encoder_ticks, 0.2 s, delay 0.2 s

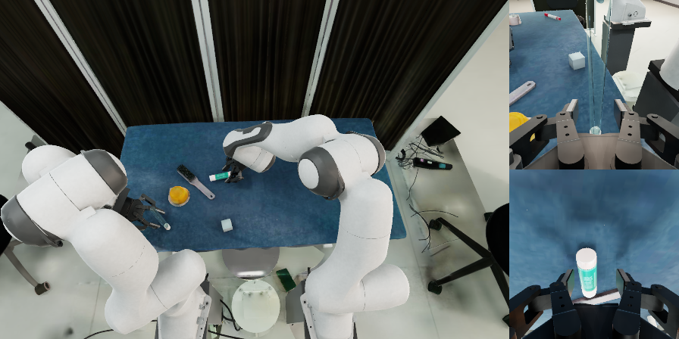R joints 4 38 27 -118 43 154 19, 485 116 36, -13 55 -82, -97 -22 1, 50. L joints 34 19 10 -138 -31 98 124, 269 359 103, -19 -85 -49, -98 21 1, 43. Camera -89 13 1160, 47 -1 -88, -1 -100 1
2091,2476,2357,702,2537,3797,2259,50,2438,2267,2163,482,1696,3165,3463,43

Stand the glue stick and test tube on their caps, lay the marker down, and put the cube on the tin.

2099,2509,2356,734,2533,3803,2256,46,2450,2287,2171,526,1708,3139,3467,60
